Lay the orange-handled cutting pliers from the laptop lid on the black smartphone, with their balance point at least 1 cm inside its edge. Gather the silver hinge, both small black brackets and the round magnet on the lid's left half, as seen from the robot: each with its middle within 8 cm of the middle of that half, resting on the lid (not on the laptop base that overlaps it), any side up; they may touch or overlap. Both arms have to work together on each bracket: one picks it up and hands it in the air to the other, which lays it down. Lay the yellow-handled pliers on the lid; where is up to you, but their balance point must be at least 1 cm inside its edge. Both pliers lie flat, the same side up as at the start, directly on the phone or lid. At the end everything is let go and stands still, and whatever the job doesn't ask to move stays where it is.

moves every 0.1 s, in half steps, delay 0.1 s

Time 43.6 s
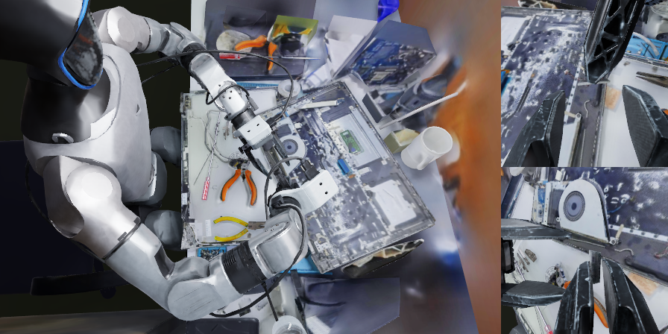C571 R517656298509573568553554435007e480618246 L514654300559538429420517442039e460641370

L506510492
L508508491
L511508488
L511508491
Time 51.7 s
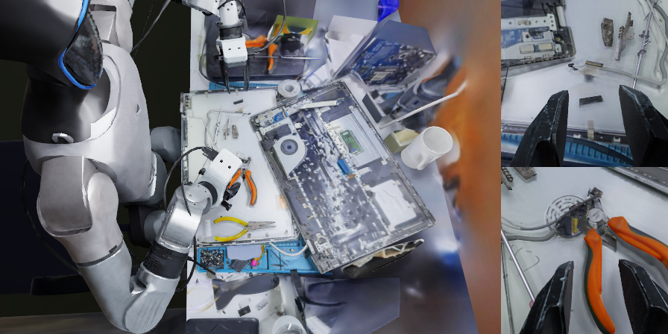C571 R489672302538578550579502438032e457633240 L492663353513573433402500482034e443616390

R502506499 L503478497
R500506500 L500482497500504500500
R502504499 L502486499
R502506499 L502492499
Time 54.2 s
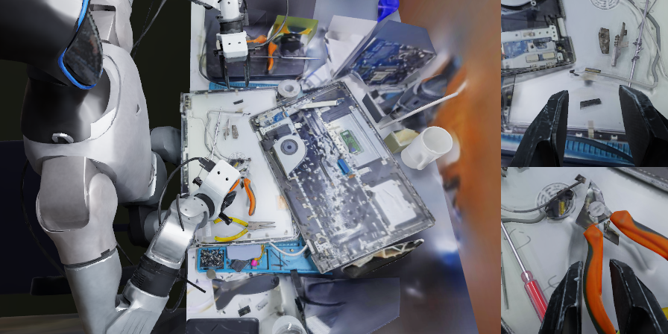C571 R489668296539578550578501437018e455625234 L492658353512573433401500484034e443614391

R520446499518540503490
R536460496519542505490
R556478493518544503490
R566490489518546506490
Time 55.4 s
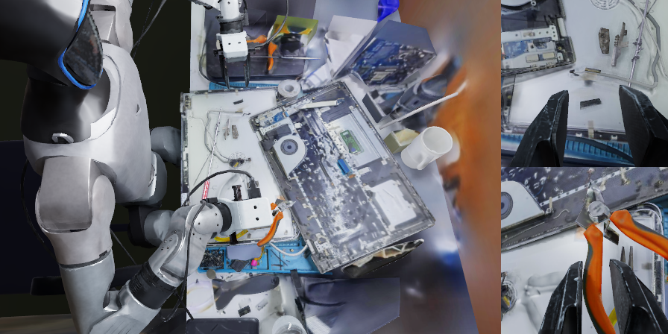C571 R505661282564572526513524404018e449628234 L492658353512573433401500484034e443614391

R493494438492528499490
R489494442492526499490
R482498434492526499490
R476500424491528502490
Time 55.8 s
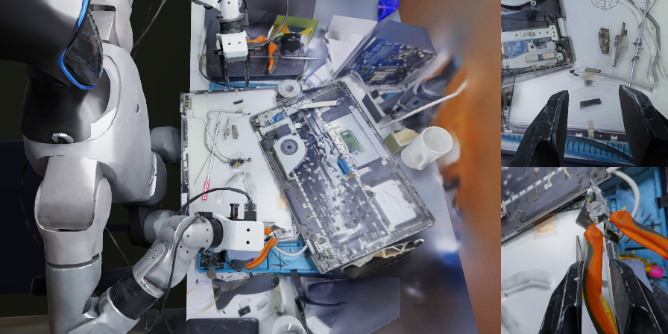C571 R502662271565575511494519402018e441625232 L492658353512573433401500484034e443614391

R479496424490526498490
R481494423490526498490
R477496421490526498490
R490490444492518496490
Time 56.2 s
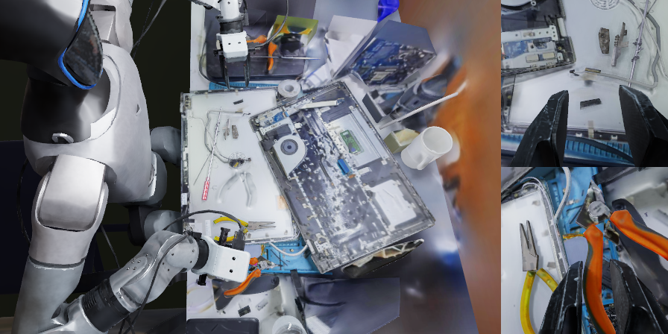C571 R496664257562578496477514404018e432620231 L492658353512573433401500484034e443614391

R489492442491516495490
R482496434490520498490
R471502418487526500490
R486498439490518498490
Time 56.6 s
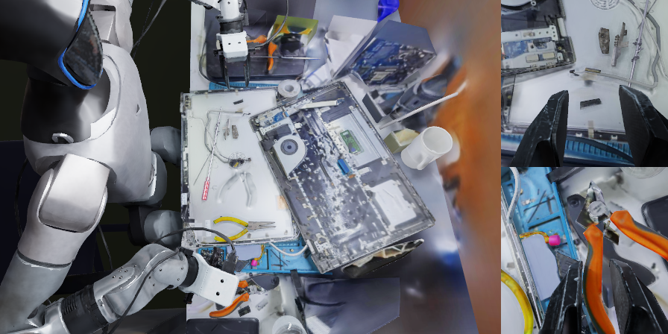C571 R491665247560579486465509407018e425616231 L492658353512573433401500484034e443614391

R485502437489520499490
R479508437488522502490
R474512431490524503490
R480508441491518502490
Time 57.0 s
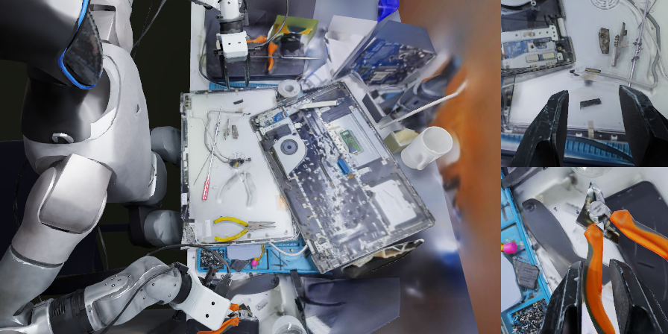C571 R487666238557578475454505411018e421614232 L492658353512573433401500484034e443614391

R487514456493512501490
R493520472494506499490
R493524479494504499490
R493522485
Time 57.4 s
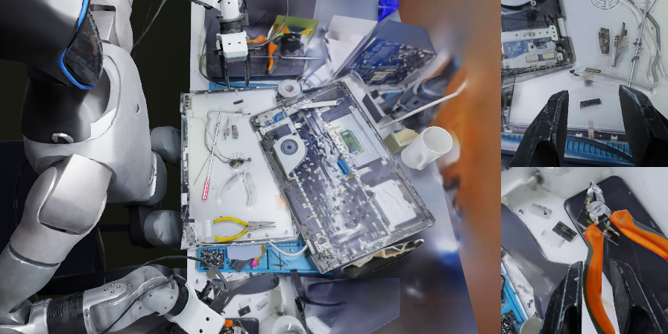C571 R485669232554578470448503414018e419615234 L492658353512573433401500484034e443614391

R493520485
R494518487
R494514487
R495514488
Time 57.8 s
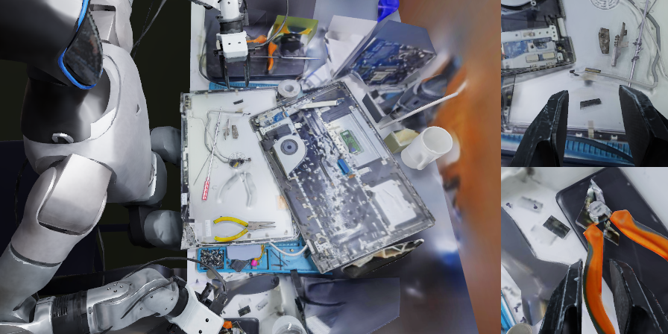C571 R485673231554578469448502415018e419617235 L492658353512573433401500484034e443614391

R497514490
R498510491496500501514
R496504493496500501511
R496500493498500501508
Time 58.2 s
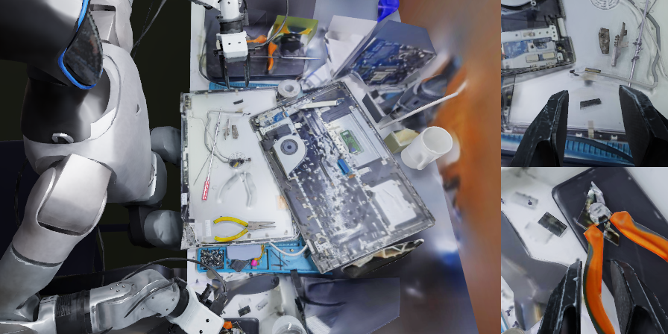C571 R485675231555578469448502414023e419618235 L492658353512573433401500484034e443614391

R496500493
R496500493
R495500491
R495500494
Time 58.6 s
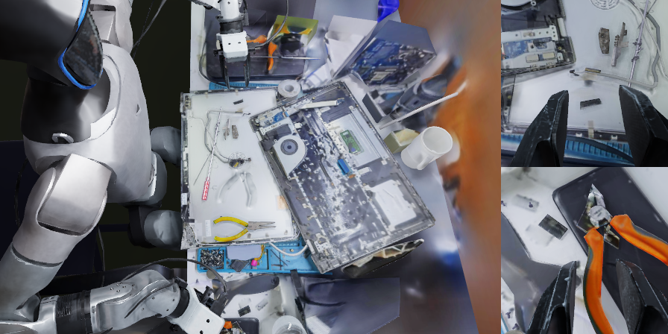C571 R485674230555577469448502414028e419618235 L492658353512573433401500484034e443614391

R497500497
hold
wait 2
R500476500
R500452500
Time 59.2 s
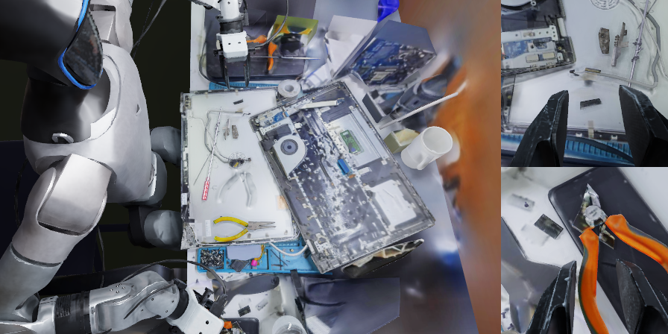C571 R484674229554578468448501414028e419617235 L492658353512573433401500484034e443614391

R504444502492510494500
R508452504486520486500
R509468508480526482500
R512478508476528481500
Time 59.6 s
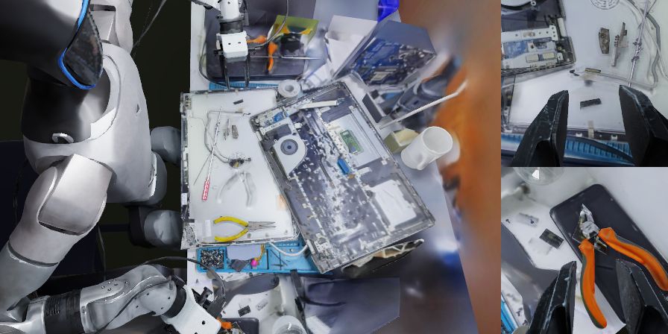C571 R484667229554574460442499419028e418617235 L492658353512573433401500484034e443614391

R513486513475528482500
R513492515473528483500
R514496520473528483500
R515500521473528483500
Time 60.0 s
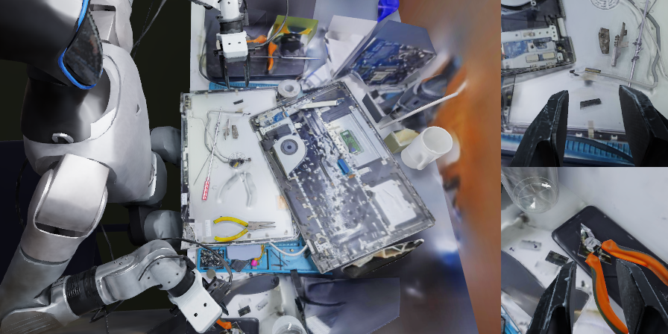C571 R488665231553561441428496431028e420628240 L492658353512573433401500484034e443614391

R516508520480526488500
R518512522486522493500
R518516522507516502500
R516518523519508508500e525532534
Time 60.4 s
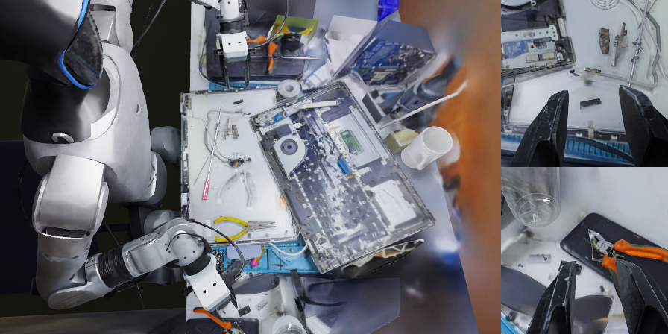C571 R491666234546552428417496444028e426639248 L492658353512573433401500484034e443614391

R512516521523504509500e517524530
R510514518519502508500
R515506516517498504500
R514510517517500504500
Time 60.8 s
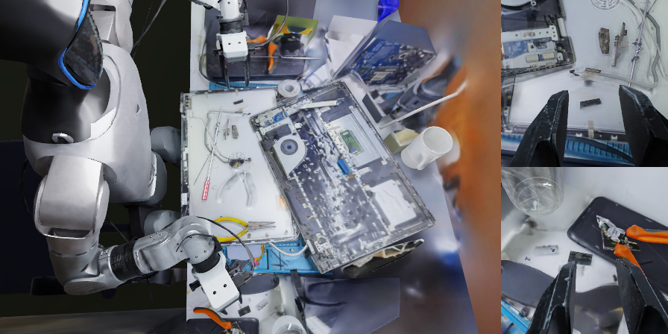C571 R493669236540562432415497447028e430643252 L492658353512573433401500484034e443614391

R512512518517500504500e518516522
R512512518517500504500e516516526
R510508515513498503500
R508502509506498501500
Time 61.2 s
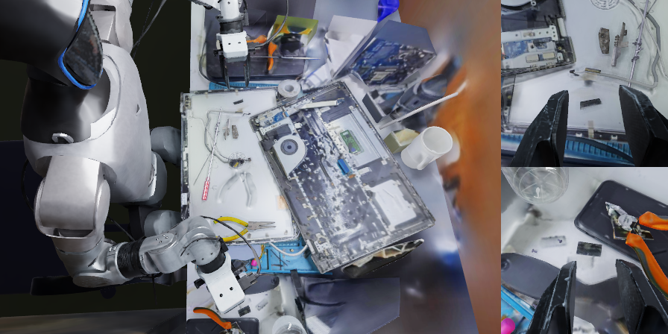C571 R494671238537569438414499449028e433645255 L492658353512573433401500484034e443614391

R506500511
R506498511
R507498512
R507498512
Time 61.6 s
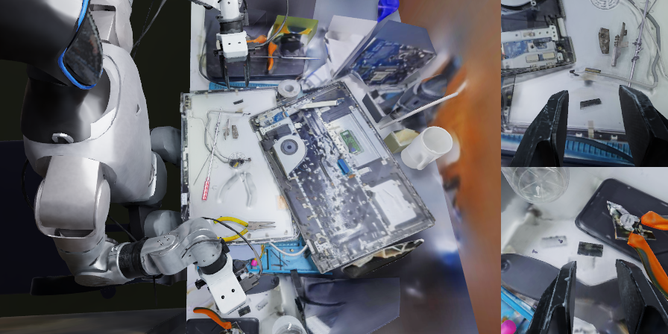C571 R495671238536570438414500449028e433646255 L492658353512573433401500484034e443614391

R506498511
R502498506
R501498504
hold
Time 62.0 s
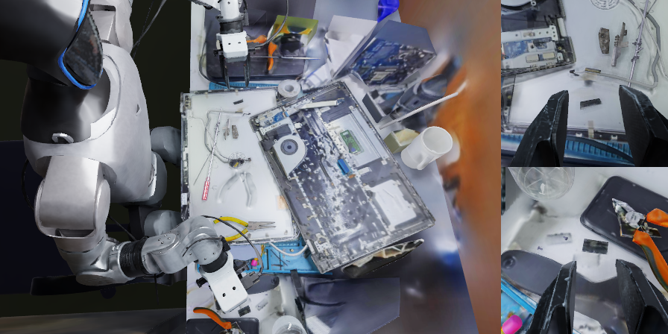C571 R495671239537570439415500448028e434646255 L492658353512573433401500484034e443614391

hold
hold
hold
R504510492500502500505
R509520485500506500505
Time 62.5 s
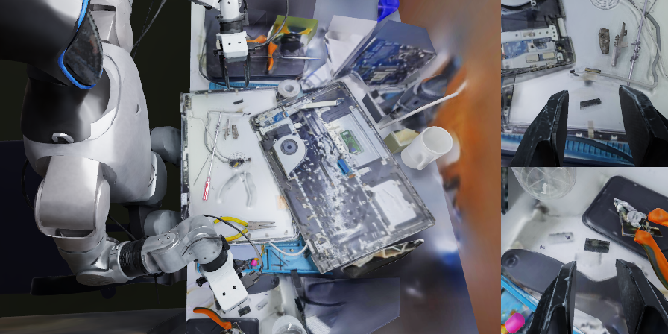C571 R495671239538570440415501448028e434646255 L492658353512573433401500484034e443614391

R510526481498508501500
R508522481498510501500
R504518483498508501500e507510521
R504514483498508501500e506510523
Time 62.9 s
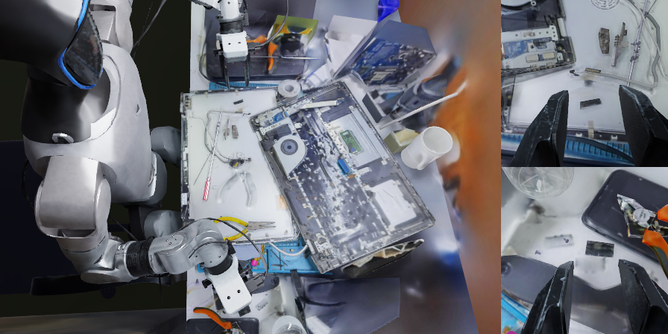C571 R497675238535571439413501451032e435646256 L492658353512573433401500484034e443614391

R502512483496506501500
R503512482
R504514486
R502510490
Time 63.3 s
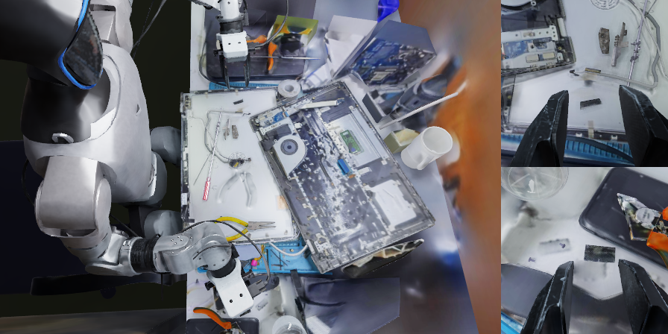C571 R497677236533571438412500453032e436648259 L492658353512573433401500484034e443614391

R501504494
R496504495
R496504495
R497504497
R496504495
R497504497
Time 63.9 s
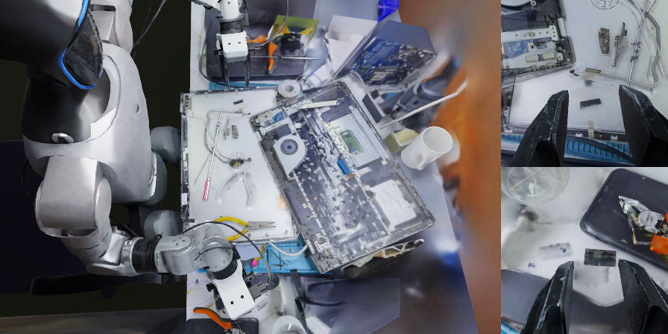C571 R498678235534570437411501454032e436648259 L492658353512573433401500484034e443614391

R497504497
R496504498
R497504500
R497504500
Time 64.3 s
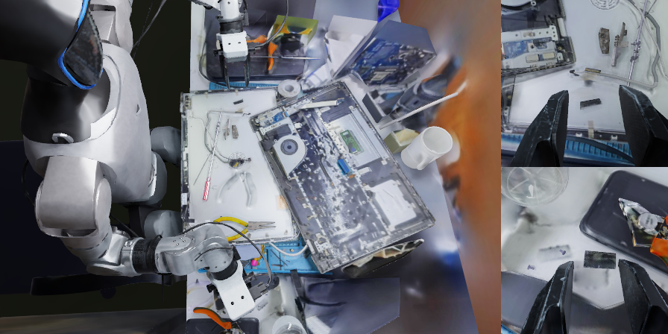C571 R498678235534570437411501454032e437648259 L492658353512573433401500484034e443614391

R500502497
R505498496
R503502497
R503504500
R501504502
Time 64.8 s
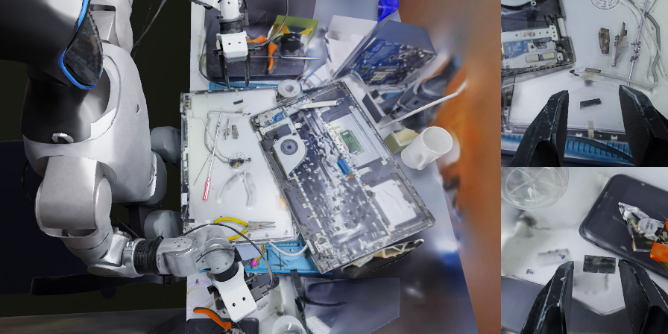C571 R499678234533570436411500454032e437648259 L492658353512573433401500484034e443614391

Re500504510
R500504503e500504510
R500504503
R498504504
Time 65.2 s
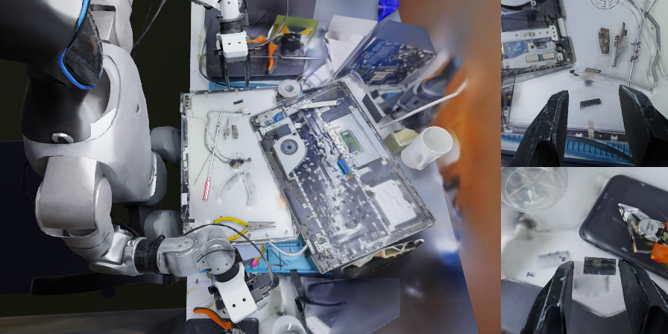C571 R499678234533570436411501454032e437648260 L492658353512573433401500484034e443614391

R498504504
R498504504
R498504504
R498504504501498502468
R498504504503500500468
